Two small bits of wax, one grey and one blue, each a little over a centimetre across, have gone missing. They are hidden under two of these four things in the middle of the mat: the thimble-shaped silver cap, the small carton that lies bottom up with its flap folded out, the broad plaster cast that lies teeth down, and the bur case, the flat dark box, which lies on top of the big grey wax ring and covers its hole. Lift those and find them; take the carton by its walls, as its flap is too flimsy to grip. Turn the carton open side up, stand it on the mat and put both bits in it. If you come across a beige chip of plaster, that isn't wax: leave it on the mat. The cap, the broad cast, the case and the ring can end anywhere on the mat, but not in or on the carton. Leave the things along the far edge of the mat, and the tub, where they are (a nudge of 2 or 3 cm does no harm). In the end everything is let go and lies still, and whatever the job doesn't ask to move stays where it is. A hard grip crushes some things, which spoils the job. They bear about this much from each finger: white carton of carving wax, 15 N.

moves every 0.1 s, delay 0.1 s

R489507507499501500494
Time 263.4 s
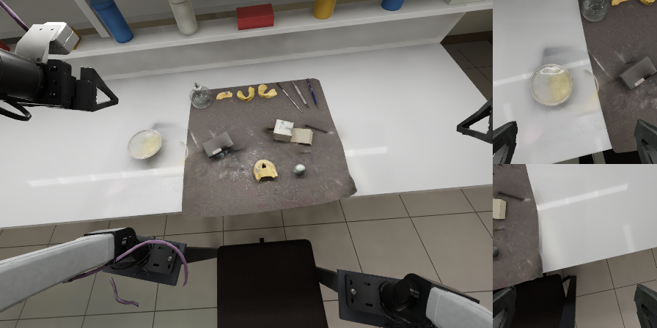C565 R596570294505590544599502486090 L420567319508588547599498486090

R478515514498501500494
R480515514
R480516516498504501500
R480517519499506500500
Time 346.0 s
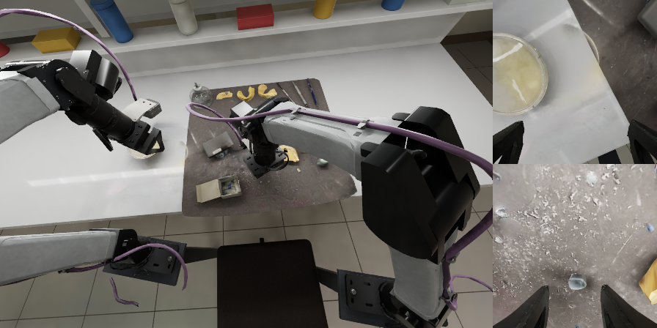C565 R507637307500600498585500552039 L426609317508599515592499460080

R501514502
R501510502
R500507502
R501507502501500500495
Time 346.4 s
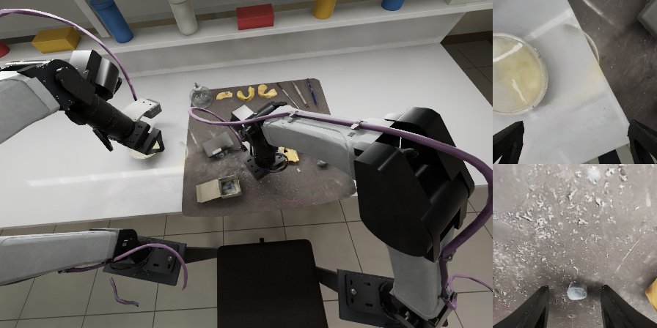C565 R507640307501600498585500552039 L426609317508599515592499460080

R501507502501500500495
R500507501500500500492
R501507501500500500492
R501507501500500500492
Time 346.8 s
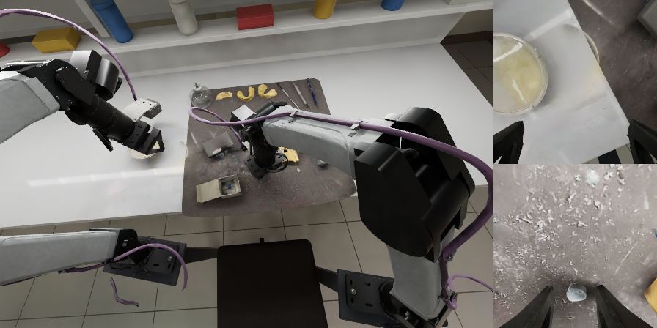C565 R507640307501600499585500552030 L426609317508599515592499460080

R501507500500500500492
R502507500500500500492
R502507500499500500492
R502507499499500500492
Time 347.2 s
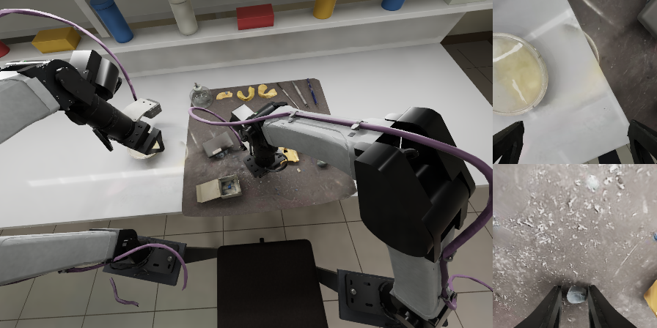C565 R506640308500600500585500552018 L426609317508599515592499460080

R502507498499500499493
R503507498499500499494
R503507498499500499495
R503507498499500499495
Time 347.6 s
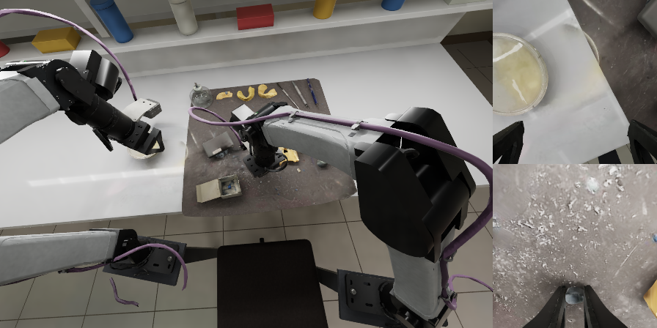C565 R506640308500600500585500552013 L426609317508599515592499460080

R503507498499500499495
R503491498499500499506
R503475498
R499456496499501500500
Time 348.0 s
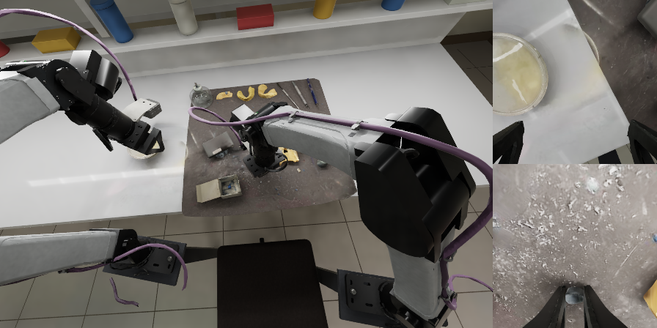C565 R506640307500600500585500552013 L426609317508599515592499460080

R494438496501502501500
R480441491504506502500
R472450483506510503500
R466462478506512503500
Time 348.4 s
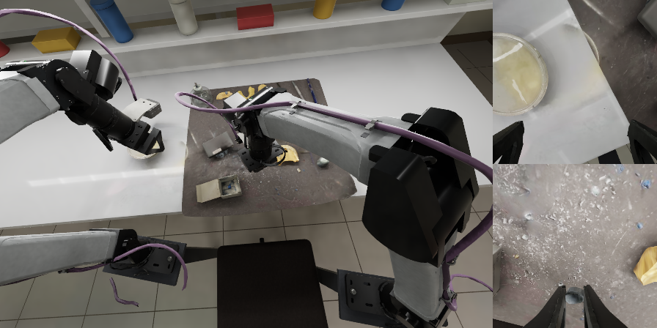C565 R502629307500600501587500550013 L426609317508599515592499460080

R478474484504511502500
R477477489506513503500
R476480492507514503500
R474481493508514503500
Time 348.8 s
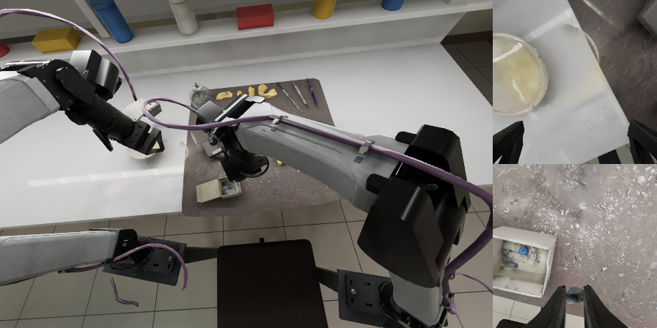C565 R493624300499600504591499542013 L426609317508599515592499460080

R472483492508512504500
R480488494506510503500
R488496499505509502500
R490500504504508502500
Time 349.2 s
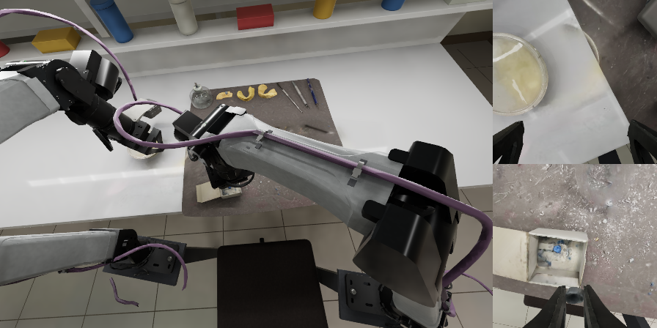C565 R485621295497599510594499534013 L426609317508599515592499460080

R490502505504507502500
R490504503504505501500
R489503503504504501500
R490502503504503501500
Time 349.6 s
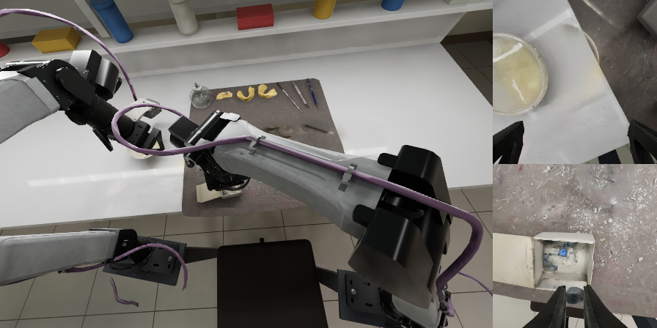C565 R483623294497599512596499528013 L426609317508599515592499460080

R490502503504503502500
R491501504504503502500
R493500505503503502500
R496500505503502501500
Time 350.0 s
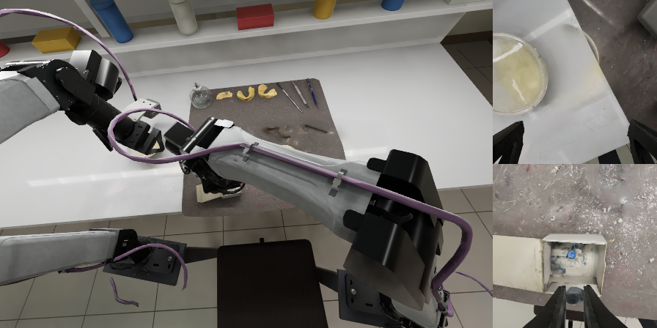C565 R480624294497599514597500526013 L426609317508599515592499460080

R498500505
R498499505
R499499504
R499499503
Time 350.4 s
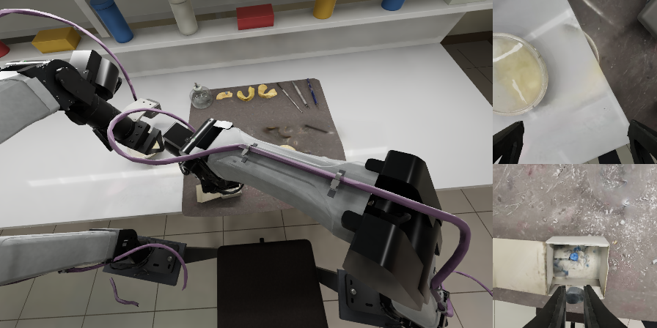C565 R480624294496599515597500525013 L426609317508599515592499460080

R499499503
R499499503
R499499503
R499499503
R499499503
R499499502
R499500502
hold
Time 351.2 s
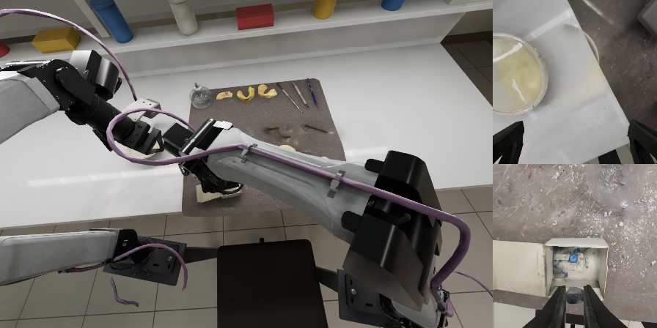C565 R480624294496599516597499525013 L426609317508599515592499460080

hold
R500508500496500499500
R501517498493500498500
R501524497492500498500
R503526496492500499500
R502523497494500500500
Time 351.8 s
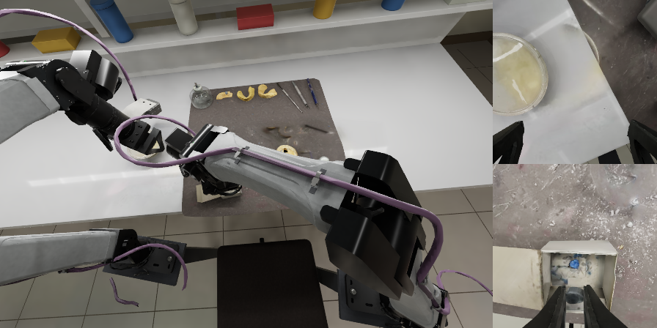C565 R479630294499599512597498525013 L426609317508599515592499460080

R501523498496500501500
R501518500497500501500
R501512500497500502500
R500504501497500502514
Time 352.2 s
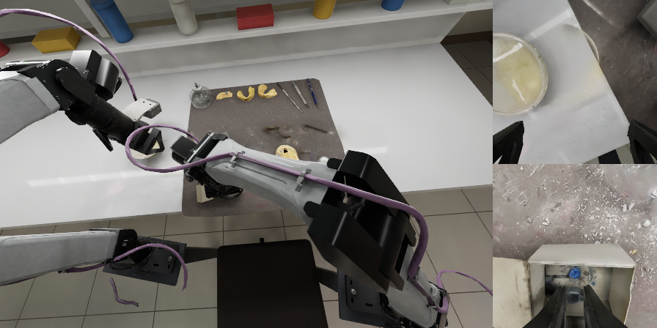C565 R480636293500600510597497525013 L426609317508599515592499460080

R501501501497500502509
R502500501
R502500501
R502500501
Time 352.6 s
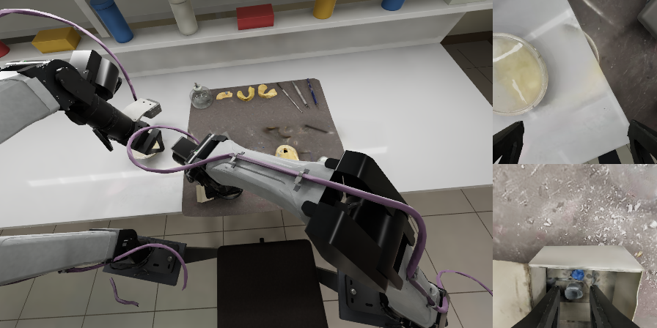C565 R479637293500600509597498525022 L426609317508599515592499460080

R502500502
R502500502
R502485501
R501470499
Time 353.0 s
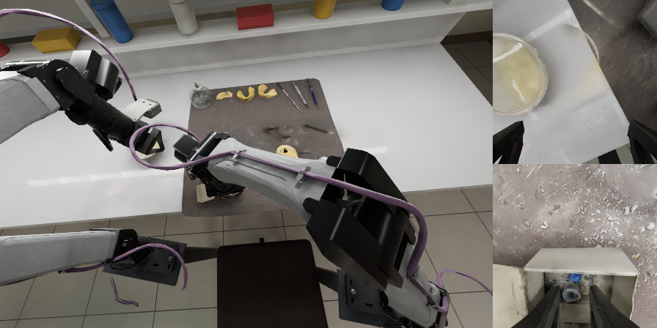C565 R480637293499600508597499524022 L426609317508599515592499460080

R503453499
R506441499
R523446496
R538452494
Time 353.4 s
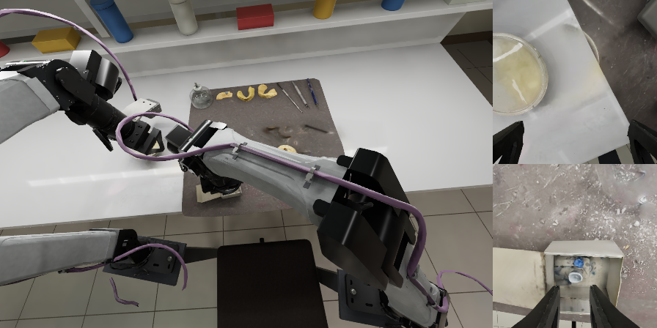C565 R479629294498600508597500524022 L426609317508599515592499460080

R548458493
R536468496
R533474496501498501540
R534478495500498501540
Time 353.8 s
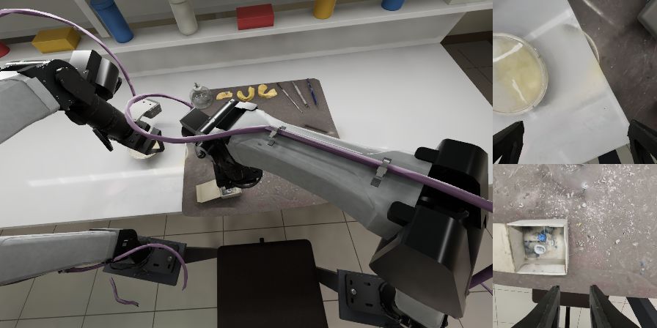C565 R491619293499600507597499523031 L426609317508599515592499460080

R542477493500498501540
R530475499502499503519
R530473499503498504510
R530476498502497503500
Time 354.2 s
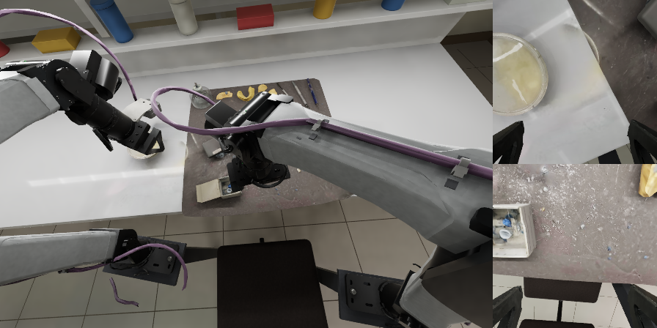C565 R503615292501600506597498522080 L426609317508599515592499460080

R533479495501497502500
R531479498501498502500
R520483497501498502500
R517485495501497502500
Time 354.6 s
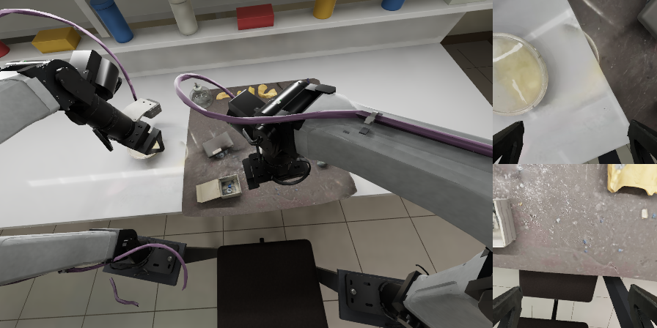C565 R512611292500600507597499523080 L426609317508599515592499460080

R516487494
R517486494
R515485496
R514486495
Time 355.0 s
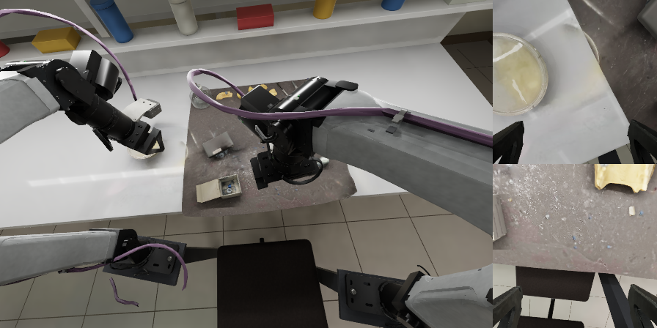C565 R516610292499600507597499524080 L426609317508599515592499460080

R513487494
R513488494
R513488494
R512489494
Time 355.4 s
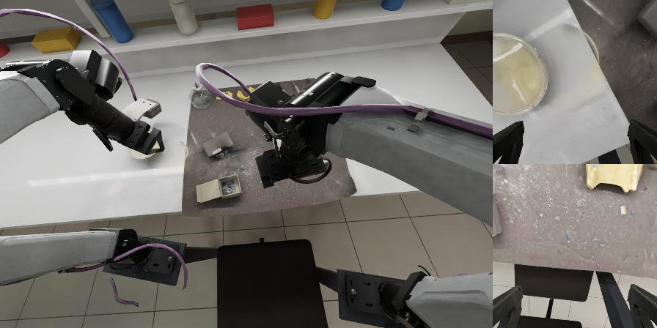C565 R519608292499600508597499524080 L426609317508599515592499460080

R509489494
R506490494
R505491493
R505491494
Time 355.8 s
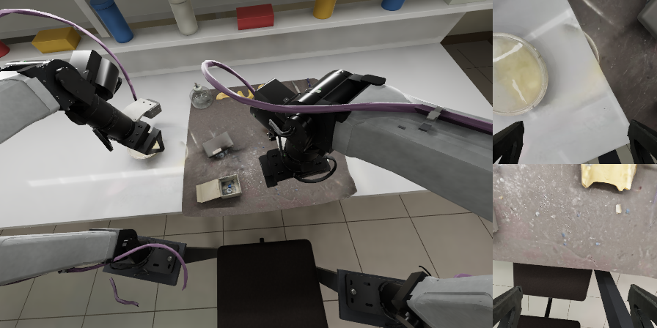C565 R520608292499600508597499524080 L426609317508599515592499460080

R505491494
R504491494
R504491494
R504491494
R504491494
R505491494
R504492495
R503495497
R502498498
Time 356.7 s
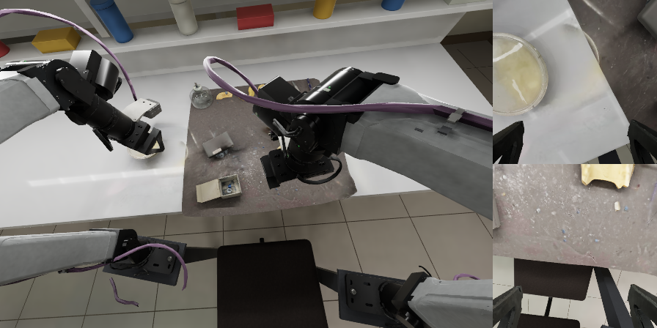C565 R521606291498600508597500525080 L426609317508599515592499460080

R502499499
R502499499
hold
hold
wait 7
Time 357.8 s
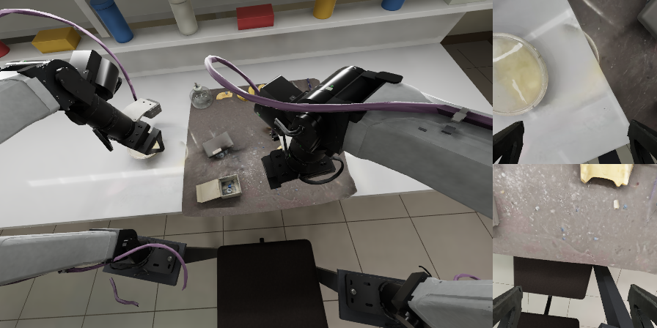C565 R521606291498600507597500525080 L426609317508599515592499460080

hold
hold
hold
hold
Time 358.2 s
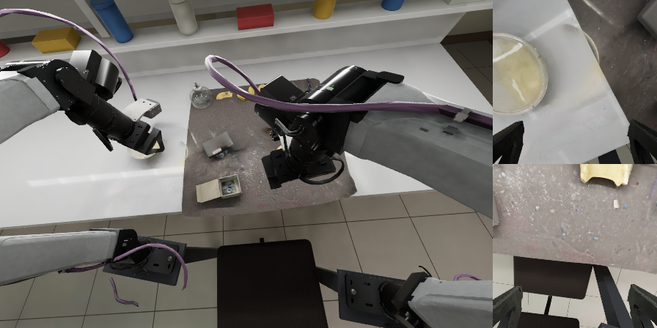C565 R522606291498600507597500525080 L426609317508599515592499460080

hold
hold
hold
hold
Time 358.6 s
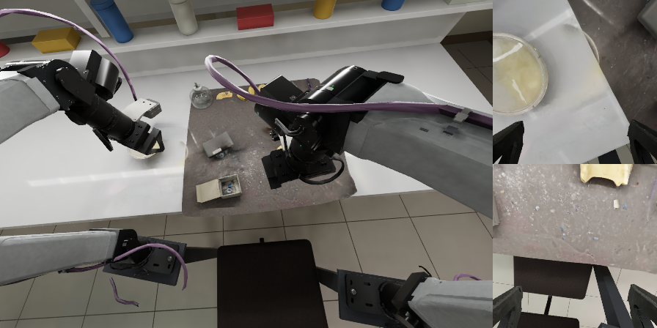C565 R522606291498600507597500525080 L426609317508599515592499460080

done
